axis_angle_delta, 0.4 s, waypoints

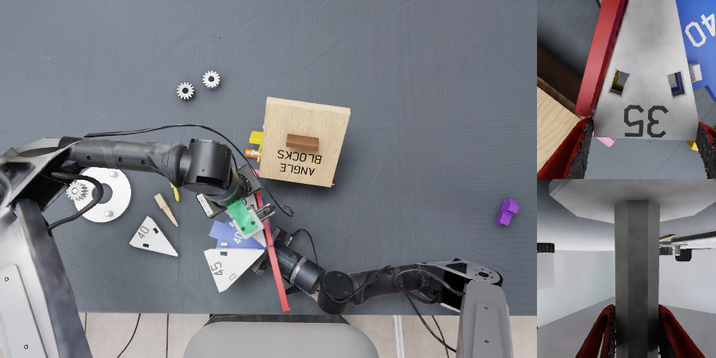R 266 68 79, 50 80 -33, -85 53 0, 24. L 336 71 190, -12 -9 -99, -50 86 -2, 67. Camera 279 0 995, 11 1 -99, -2 -100 -1

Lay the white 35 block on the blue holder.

right position: 0.0 -0.1 -0.2; rotation: -0.64 0.66 0.40 0.8; gripper: 0.0
left position: 0.0 0.2 -0.4; rotation: 0.11 0.54 0.83 0.7; gripper: 2.5
